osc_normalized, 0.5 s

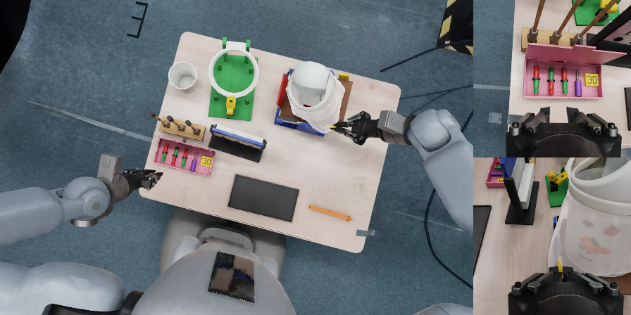R 481 -211 142, -1 57 -82, 100 1 0, 7. L 209 271 127, 26 -25 -93, 0 -97 26, 26. Camera 273 36 1138, 4 1 -100, 26 -97 0

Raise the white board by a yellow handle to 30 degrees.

[-0.001, 0.105, 0.141, -0.265, -0.010, -0.007, 1.00, 0.000, 0.000, 0.000, 0.000, 0.000, 0.000, 0.50]
